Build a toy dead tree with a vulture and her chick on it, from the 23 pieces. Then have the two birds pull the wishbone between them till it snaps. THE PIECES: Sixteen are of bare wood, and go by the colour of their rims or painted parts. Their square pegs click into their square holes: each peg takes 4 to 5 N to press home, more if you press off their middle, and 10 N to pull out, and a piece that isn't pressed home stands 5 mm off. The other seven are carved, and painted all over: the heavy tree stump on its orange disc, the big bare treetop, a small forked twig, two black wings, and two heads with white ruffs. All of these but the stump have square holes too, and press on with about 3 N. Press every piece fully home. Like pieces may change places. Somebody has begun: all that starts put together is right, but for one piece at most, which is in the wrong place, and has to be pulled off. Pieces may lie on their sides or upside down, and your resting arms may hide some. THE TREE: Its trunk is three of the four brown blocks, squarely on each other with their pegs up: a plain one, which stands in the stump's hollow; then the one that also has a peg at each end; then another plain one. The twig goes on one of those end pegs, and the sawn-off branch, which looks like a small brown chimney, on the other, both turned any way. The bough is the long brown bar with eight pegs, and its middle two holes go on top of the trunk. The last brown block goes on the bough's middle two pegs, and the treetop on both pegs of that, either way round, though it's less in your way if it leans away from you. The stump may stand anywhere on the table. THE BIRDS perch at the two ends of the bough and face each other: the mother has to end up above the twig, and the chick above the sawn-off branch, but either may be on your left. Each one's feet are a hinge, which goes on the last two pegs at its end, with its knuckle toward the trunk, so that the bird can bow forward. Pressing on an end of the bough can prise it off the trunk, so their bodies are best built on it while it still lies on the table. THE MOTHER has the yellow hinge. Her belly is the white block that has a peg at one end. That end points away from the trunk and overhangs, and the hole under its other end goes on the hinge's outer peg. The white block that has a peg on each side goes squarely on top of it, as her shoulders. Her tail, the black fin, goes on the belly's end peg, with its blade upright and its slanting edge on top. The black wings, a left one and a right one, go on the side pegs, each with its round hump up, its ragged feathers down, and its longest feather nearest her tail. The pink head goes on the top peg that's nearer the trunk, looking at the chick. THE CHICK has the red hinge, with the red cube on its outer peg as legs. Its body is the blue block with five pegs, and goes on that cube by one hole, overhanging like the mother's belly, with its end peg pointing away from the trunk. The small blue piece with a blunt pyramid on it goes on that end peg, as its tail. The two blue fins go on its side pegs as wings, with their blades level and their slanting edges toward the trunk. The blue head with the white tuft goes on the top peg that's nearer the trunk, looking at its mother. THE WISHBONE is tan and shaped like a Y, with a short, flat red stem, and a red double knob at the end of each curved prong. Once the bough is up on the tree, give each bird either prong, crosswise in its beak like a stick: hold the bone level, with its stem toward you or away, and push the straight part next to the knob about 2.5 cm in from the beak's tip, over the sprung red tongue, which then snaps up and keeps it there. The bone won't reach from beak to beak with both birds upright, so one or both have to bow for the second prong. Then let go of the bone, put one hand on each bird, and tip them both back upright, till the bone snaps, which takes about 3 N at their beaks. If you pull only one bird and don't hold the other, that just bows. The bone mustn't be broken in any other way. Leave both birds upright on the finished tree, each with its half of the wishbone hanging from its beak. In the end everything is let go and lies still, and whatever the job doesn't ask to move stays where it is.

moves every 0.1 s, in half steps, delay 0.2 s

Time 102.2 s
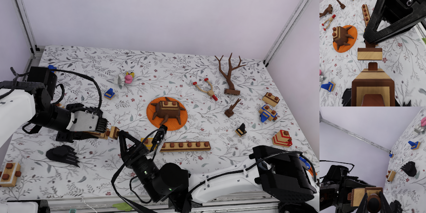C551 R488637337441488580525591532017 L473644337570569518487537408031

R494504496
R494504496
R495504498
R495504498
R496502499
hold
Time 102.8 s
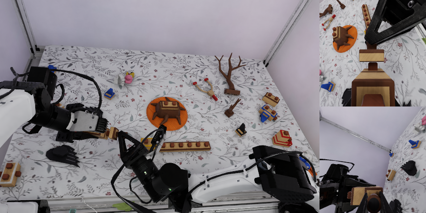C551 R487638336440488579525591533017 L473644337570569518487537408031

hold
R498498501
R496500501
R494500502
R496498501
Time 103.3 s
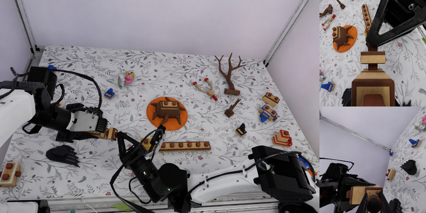C551 R487638336440488579526591533017 L473644337570569518487537408031

hold
hold
hold
R489502498500498500490 L506494498499502496490
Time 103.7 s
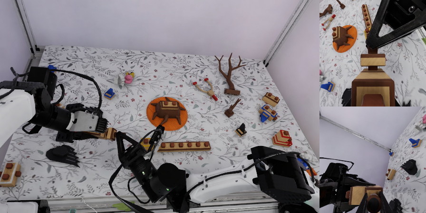C551 R486638336440488579526591533017 L473644337570569518487537408031

R477506496501496496490 L511490494499504492490
R467516486502490493490 L523480487496506484490
R461524476502482489490 L536470482497510475490
R459530470508482486490 L545462477495512470490
R452540462515484482490 L554454472495516463490
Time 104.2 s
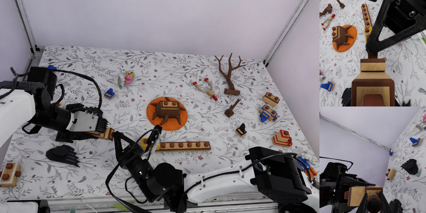C551 R484639337440489579526591533017 L472644337570569518487536408031

R457540469512478485490 L554454472495516463490
R464540471508468486490 L557454469493516462490
R467530469499464479490 L559452468492516460490
R467528469488462474490 L559452468492516460490
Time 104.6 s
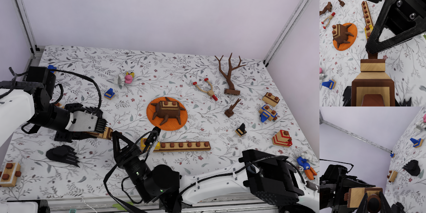C551 R483640337443485581523592533017 L472644338569570519487538408031

R463524462493468469490 L559452468492516460490
R461524457497476467490 L559452468492516460490
R463528462504478475490 L559452470494518462490
R464530466508476480490 L559452470496518461490
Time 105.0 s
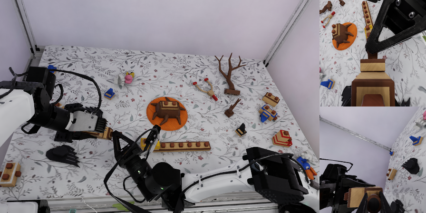C551 R483640337440489579524592531017 L471644337569570519488536407031

R476518475508482486490 L545464477498514471490
R486510480507486489490 L535472485498512477490
R492506484507490489490 L526478490500508483490
R500500483506492493490 L521484492502508487490
R507498485507496495490 L516488496501506491490
R513494484506498498490 L512490498502506493490
R516492486506500500490 L506494500502504495490
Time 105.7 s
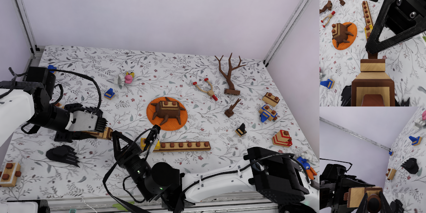C551 R483639337440489580524592531017 L472644337569570518488536407031

R518490485 L504496501501502497490
R518490491502500495490 L503496501
R518488496500498489490 L503496501
R512490493501500491490 L503496503
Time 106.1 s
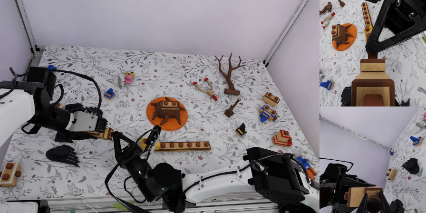C551 R484639337440488579523592532017 L472644337569570518488536407031

R509490490502502495490 L501496504
R507492491 L501496504
R507490491 L499496503
R507492491 L501496502
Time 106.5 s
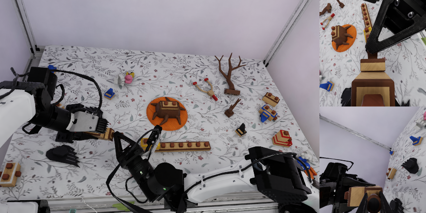C551 R484639337439489578524592532017 L473644337570570517487536408031

R508490493 L501496502
R508490493 L501496504
R508492493 L501496504
R508492493 L501496504
R508492493 L501496502
R507492495 L499496503
R506492498 L499496503
R506494498 L499498503
R504496499 L497500503
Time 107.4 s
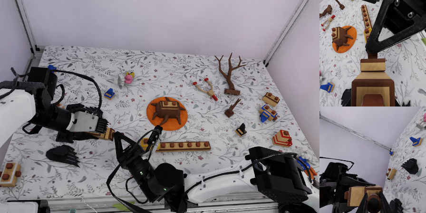C551 R485639336439488579525591533017 L473644337571569517487536408031

L495500504
L495502504
L495502504
R500500500500500500533 L495502504
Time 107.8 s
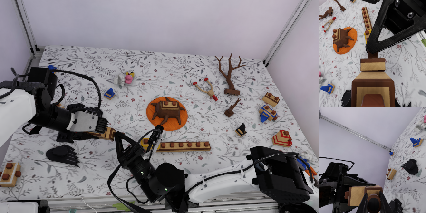C551 R485638336439488579526591533017 L473643337571568517487537408031

R500500500500500500533 L495502504
R501500502498500501527 L494502502
R496494501
R504494494 L505502496
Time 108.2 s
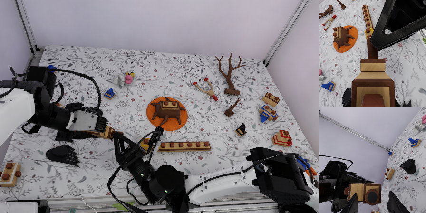C551 R486639335440489579528590534048 L472643337570569518487537408031

R513496483 L505500496
R526494478496502499500 L505500496
R533488475494504496500 L503500497
R529472511490510491500
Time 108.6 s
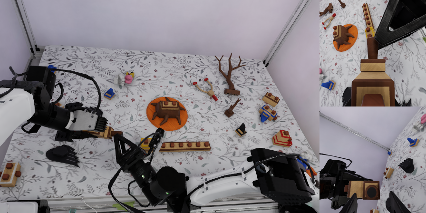C551 R487640334440490579529590534049 L472644338570569518488536408031

R522460547486514484500
R512470557486514484500
R519492580483518476500
R521510592481522471500
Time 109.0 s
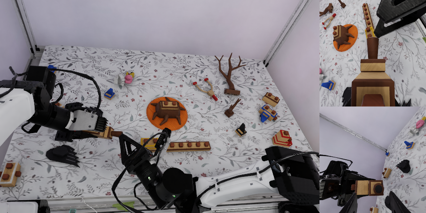C551 R491635333442495581535589530049 L472644338570569518488536408031

R515518575482518475500
R524516578482520475500
R535518579480520475500
R535516572481520477500
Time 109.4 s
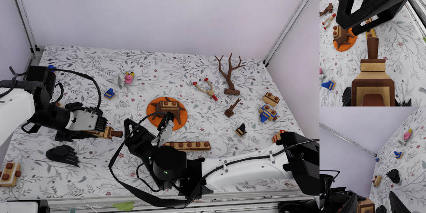C551 R494635345449508586548585521049 L472644338570569518488536408031

R545518577482524479500
R552520577482526479500
R551522569482524479500
R560524570482526479500
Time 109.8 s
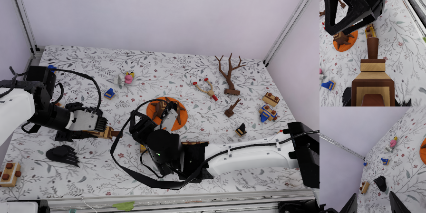C551 R499639355459520589560579510049 L472644337570569518488536408031

R568522569482528479500
R568520564482528481500
R574516562484530480500
R578516563484530480500
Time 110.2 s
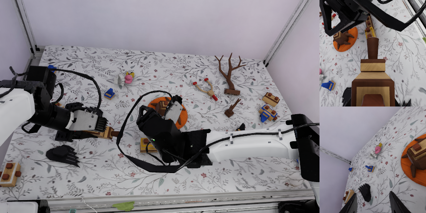C551 R507644364471532590571571497049 L472644337570569518488536408031

R578516557487530481500
R586516556486530480500
R592516554486532480500
R588512549488532479500
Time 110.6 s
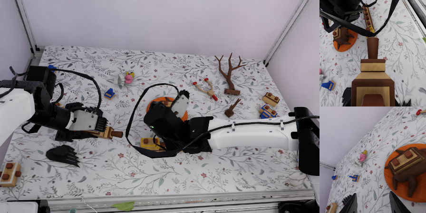C551 R516648372485542590577562484049 L472644337570569518488536408031

R593510545488532479500
R597510543488534479500
R597516537489532476500
R603516537488534474500
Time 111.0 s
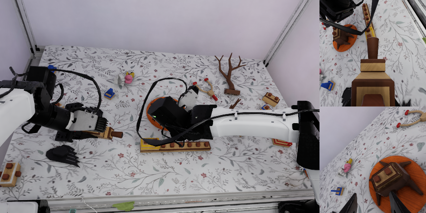C551 R528650378500549587580552471049 L472644337570569518488536408031

R608518533488534474500
R605520530490532474500
R610524526490534472500
R611522523489534470500
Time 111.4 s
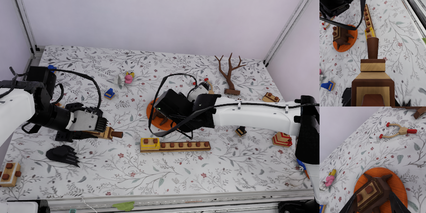C551 R540652383515555582580543457049 L472644337570569518488536408031

R606520521491532469500
R609526518490532467500
R614536516489532464500
R609538511489532464500
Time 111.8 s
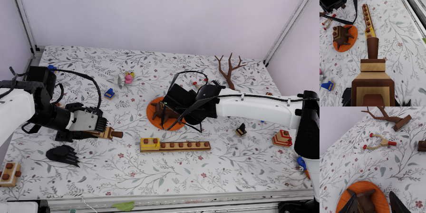C551 R553652386530558576577533445049 L472644337570569518488536408031

R609544511489532464500
R607548508491530463500
R606550506491528465500
R601550503491526465500
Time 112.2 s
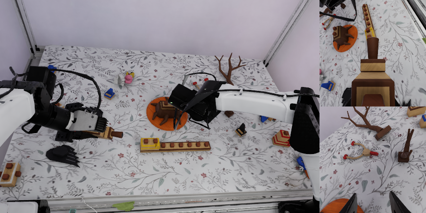C551 R566657388545559567572520434049 L472644337570569518488536408031

R596550499491524465500
R586550496492520467500
R578548493492516467500
R568540494493514470500
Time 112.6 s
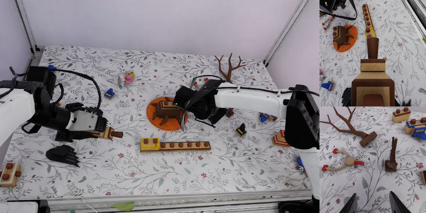C551 R577661389557557559565513425049 L472644337570569518488536408031

R559532500495512474500
R554530502496510476500
R552528502496508478500
R550530503496506478500
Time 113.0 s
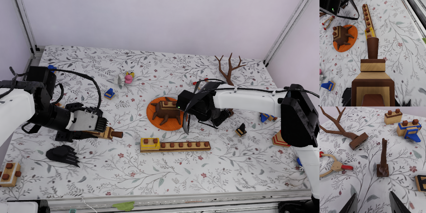C551 R582665389562556555562508422049 L472644337570569518488536408031

R548530504496506478500
R543528508499504479500
R537524508499504481500
R533524503499504481500
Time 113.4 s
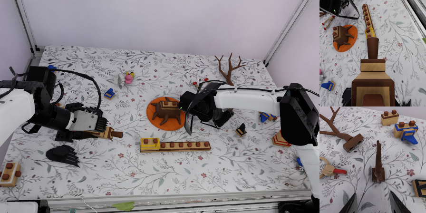C551 R586666389565555553560506420049 L472644337570569518488536408031

R529520502498502484500
R526520501498502484500
R526520501498502484500
R526516501498502482500
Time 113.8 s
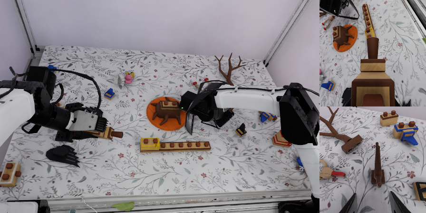C551 R587667389565554553560506420049 L472644337570569518488536408031

R524516502498502484500
R521512499497502486500
R512502498499502492500
R504494499
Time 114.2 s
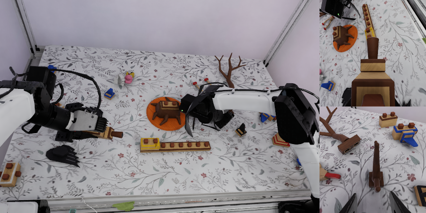C551 R589670390568551552560502420049 L472644337570569518488536408031

R499492498
R497496499
R496498501
R494498502
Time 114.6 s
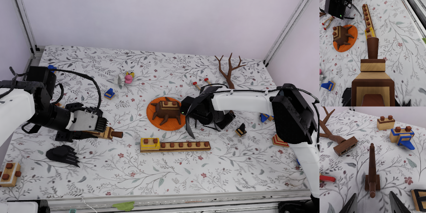C551 R591669389571549551559499419049 L472644337570569518488536408031

R494498502
R494498502
R494498502
R494498502
R494500502
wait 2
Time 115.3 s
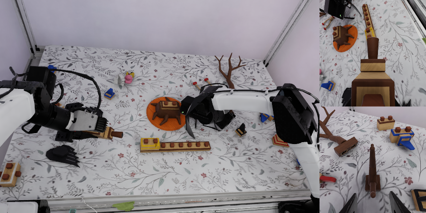C551 R591669390570549552559500419049 L472644337570569518488536408031

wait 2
R510510505
R519516512
R519518512
R528520513
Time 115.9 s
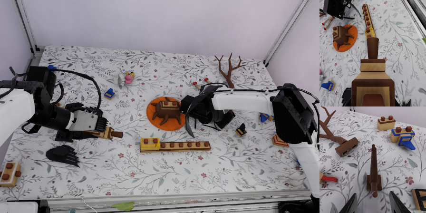C551 R591669390570549552559501419049 L472644337570569518488536408031

R526516514
R526514512
R524510513
R521506511
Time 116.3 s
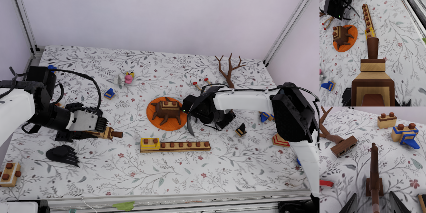C551 R593672392570550551559501419049 L472644337570569518488536408031

R519502512
R520500514
R519498512
R516494509
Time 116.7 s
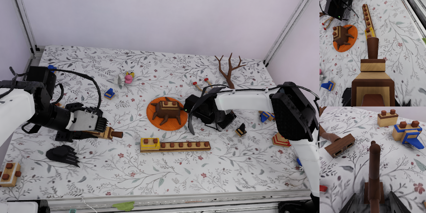C551 R595675393570550551559500419049 L472644337570569518488536408031

R513494506
R511494502
R511494500
R511494500
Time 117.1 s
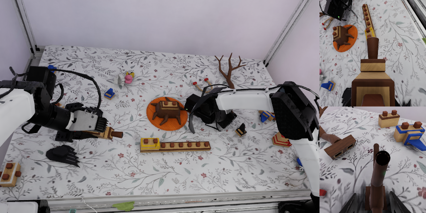C551 R596675394570549551559500419049 L472644337570569518488536408031

R511494500
R506494500
R503494501
R497494499
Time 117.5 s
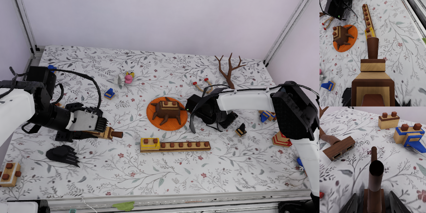C551 R597675394570548552559500420049 L472644337570569518488536408031

R495496498
R495496498
R495500498
R495502498
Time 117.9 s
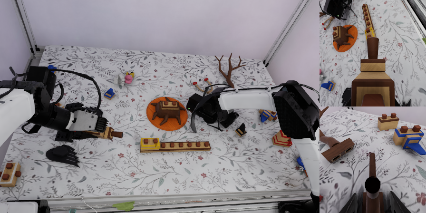C551 R598674395570549552559500419049 L472644337570569518488536408031

R497502499
hold
hold
hold
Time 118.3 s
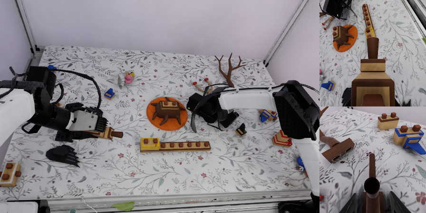C551 R598674395570549551559500419049 L472644337570569518488536408031

hold
R497500499500500500465
R497500499500500500465
R497500499500500500478
R497500499500500500488
R498500501500500500488
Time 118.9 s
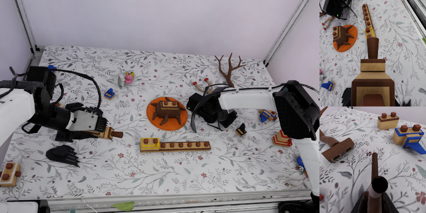C551 R598674394570549551559500419027 L472644337570569518488536408031

R498500501500500500488
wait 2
R499486503 L489492500
R497470503 L478482497498498501490
R496440506 L461460497493496498490
R492414507 L449434500490492497490
R494380507 L469412514481488490490
R496356506 L495406517468486482490
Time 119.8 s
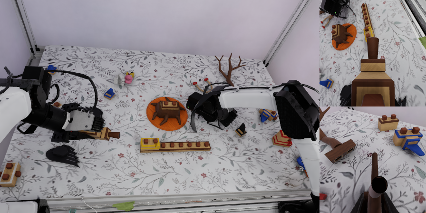C551 R597671395570549551559499419027 L469642337570570517489534407031

R496346508499494498490 L525412521458486477490
R495346510496488495490 L537418525450482474490
R495366510492484490490 L542430521449480476490
R493384515489482487490 L541438519449478478490
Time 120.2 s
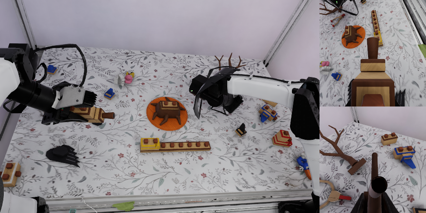C551 R594651397568550553560505420027 L467629342572567515497526403031

R493400515488480485490 L538446518453480481490
R494406517489478483490 L539450520455480482490
R494408519491476480490 L540452522456482484490
R493402522493476481490 L542452521458482485490
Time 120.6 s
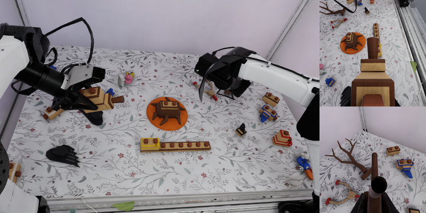C551 R591634400564551558565504425027 L473620346577563508505506400031

R487396517495474481490 L544456520458484485490
R486396514496472478490 L543460518458484485490
R482404509497470474490 L543462518457484486490
R473414497498468471490 L545466520457484488490
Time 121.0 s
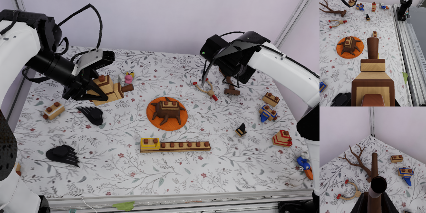C551 R588619403558551564573501432027 L479615349580560502511488401031

R464416490500466470490 L547468519458484490490
R458416484502466471490 L547472517458486490490
R454414472506468475490 L547476517458486490490
R453414466508470476490 L545480518456486491490
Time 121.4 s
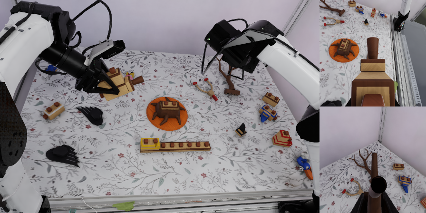C551 R583608402551548571583494445027 L486612352583556495515470406031

R453422460509472478490 L546482515457488492490
R452436456509472478490 L548484514459488494490
R449446453509474478490 L547486513459488494490
R449450453510474479490 L547488511459488494490
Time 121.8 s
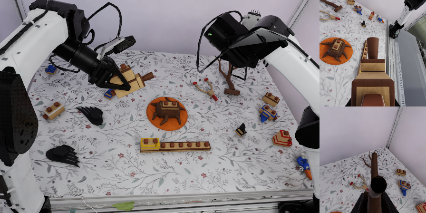C551 R573598395541544580591488460027 L493611355584553489518452414031

R447450449513476483490 L548490514460490495490
R448452446513476484490 L550494516460490495490
R450450446515478488490 L550496514460490495490
R450454444516478490490 L550500509461490497490
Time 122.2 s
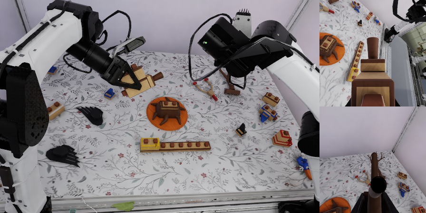C551 R563594386531541586595480475027 L500611356585549482521437425031

R447462443515480488490 L549502512463490497490
R447466443515480488490 L550502514465492498490
R446472441514480486490 L552506513465492498490
R445488442512478481490 L552508513465492498490
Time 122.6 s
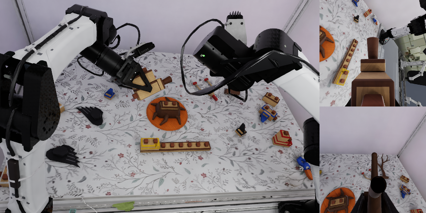C551 R554589374520538590597477488027 L507613356585546475524423441031

R443500444511480477490 L551510511466492500490
R440510445511480472490 L553512510466494500490
R440510445512480474490 L553516510466494500490
R439520450513480472490 L552516509466494500490
